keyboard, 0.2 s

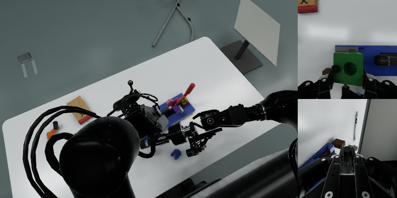R -18 760 179, -89 40 -21, -35 -91 -23, 18. L -59 721 241, -16 95 25, 84 0 54, 49. Camera 847, 0 89 45, 100 0 0

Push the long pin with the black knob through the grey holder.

R> a2 w4 x18 L> x42
